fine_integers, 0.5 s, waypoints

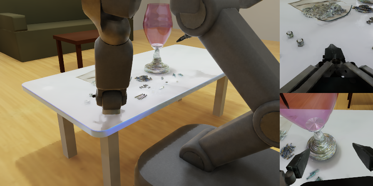R 309 -341 190, 80 19 -57, 25 -97 2, 88. L 272 193 20, 70 -59 -40, -64 -77 0, 0. Camera -487 802 452, 64 -66 -40, -72 -70 0
30869,-34109,18981,-26725,-3534,-14120,8820,27240,19312,1974,22103,-8019,14524,0

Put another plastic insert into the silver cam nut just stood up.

30869,-34109,18981,-26725,-3534,-14119,8820,27087,19485,2691,22203,-8029,14445,0
